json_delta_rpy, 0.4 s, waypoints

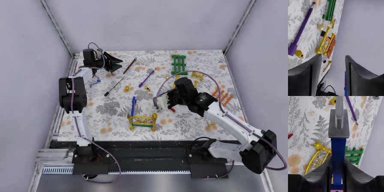R 275 -101 203, 51 55 -66, 67 23 70, 13. L 524 176 159, 55 -78 -30, 19 -23 95, 36. Camera -180 10 949, 51 2 -86, 0 -100 -2

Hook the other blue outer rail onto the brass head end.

{"right": {"position": {"x": 71.8, "y": 62.0, "z": 72.8}, "rotation": {"roll": 14.7, "pitch": -12.1, "yaw": 2.7}, "grip": 0.00}, "left": {"position": {"x": -28.2, "y": 7.3, "z": -61.5}, "rotation": {"roll": -15.6, "pitch": -1.8, "yaw": -11.6}, "grip": 0.43}}
